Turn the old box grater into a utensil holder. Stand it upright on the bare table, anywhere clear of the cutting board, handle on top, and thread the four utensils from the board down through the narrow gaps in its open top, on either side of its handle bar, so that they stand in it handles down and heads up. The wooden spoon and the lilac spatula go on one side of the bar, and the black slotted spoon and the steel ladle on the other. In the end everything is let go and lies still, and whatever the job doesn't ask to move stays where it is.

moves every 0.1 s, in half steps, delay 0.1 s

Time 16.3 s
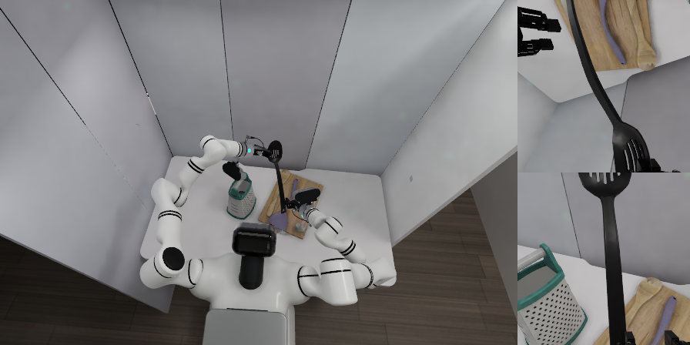C557 R546773395474568569595506530037e605737306 L522735430562564545428523565003e436708361

R476550503483528498500e414542548 L487466468532514521497
R471550503482526500500 L486464470531512523497
R475550505480526499500 L491452466533514524497
R476550503480526499500 L493442465534514522497
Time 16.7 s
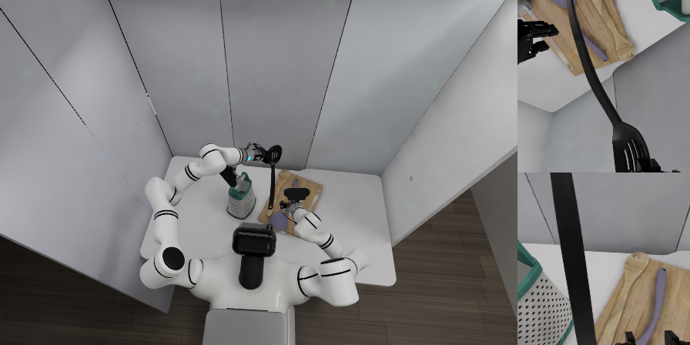C557 R542785396491578562600507506037e588745317 L520727421557562554435494576003e432705361

R479528501489514499500e477490540 L497460480520508513497
R482522500492512498500e490482540 L496460482517506511497
R495530506488518496500 L496446473521508516497
R488532505489516499500 L501440471522510514497
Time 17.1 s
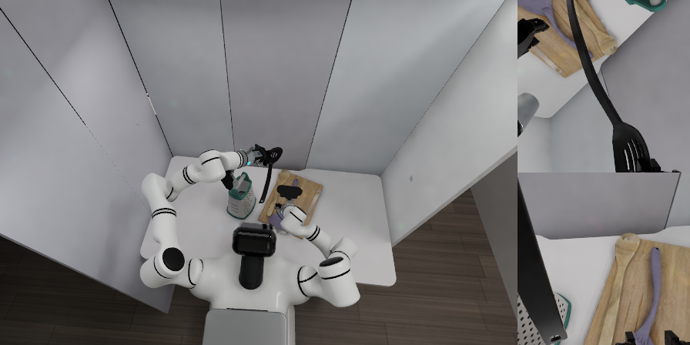C557 R539792396498583555600507493037e581745324 L520719416555560559441478578003e431700362

R483528502491514500500 L501442476520508513497
R487526502489514499500e482480538 L500446478519508512497
R486522502491512500500e490472540 L502448479515508510497
R495514506495508497500 L500458482511504508497
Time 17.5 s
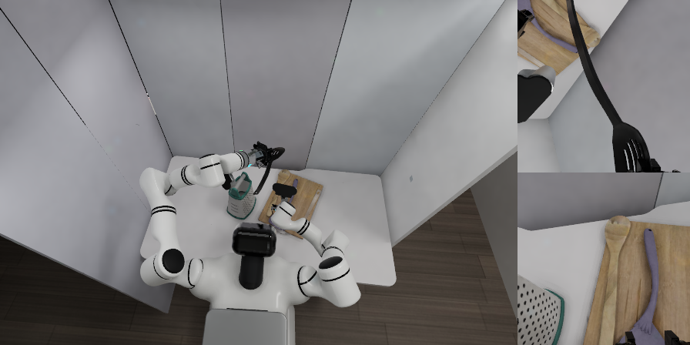C557 R537799396506588547598505479037e574743330 L520707410553556564450460577003e433690362

R495512504496506498500 L500466487511504506497
R490514502494508499500 L493484492509504505497
R492516503493510501500e493476530 L485500499507502504497
R490516502495508502500e500470534 L484508501507502504497
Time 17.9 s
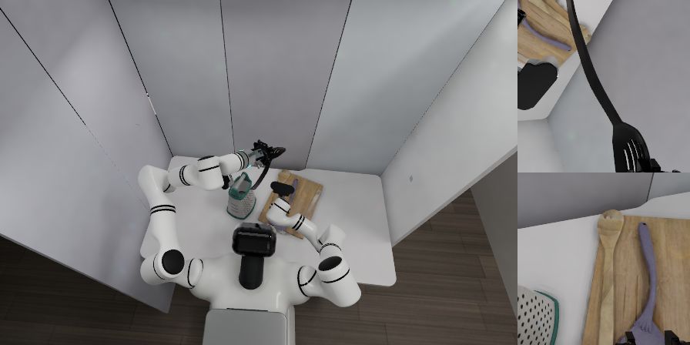C557 R536803396510590542596502472037e571740334 L520702407553554565454453576003e433687362

R499508506496506498500 L487504502505502503497
R498508504496504498500 L489502503
R493510501496504500500 L490502502504500502497
R493510501496506500500e498478521 L491504500
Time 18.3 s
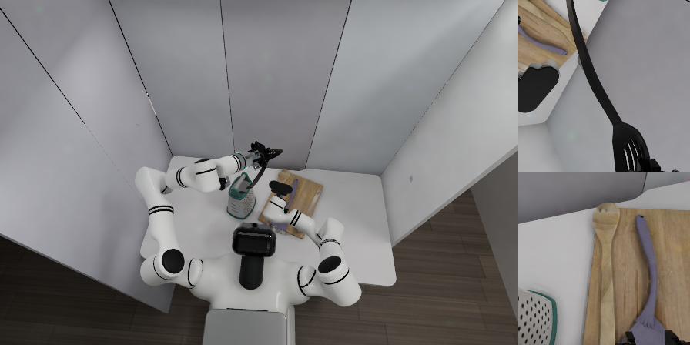C557 R535805396513591539595501468037e570737338 L517704407553553566456450575003e430688362

R493510501497506501500e499474524 L490502502505500503497
R499502506 L491502504
R503500504 L494500503
L496498503
